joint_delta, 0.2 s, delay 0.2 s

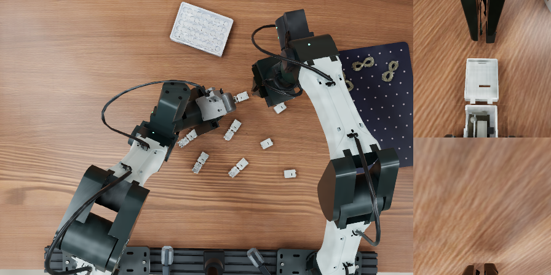R joints 13 137 108 -67 -23 79, 407 -91 22, -18 38 -91, -92 -39 2, 6. L joints -24 122 51 29 37 27, 377 -18 15, 31 -77 -56, -92 -38 1, 15. Camera 294 17 894, 0 1 -100, 2 -100 -1

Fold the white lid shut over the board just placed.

R507514510503500498499 L500500502491493498492
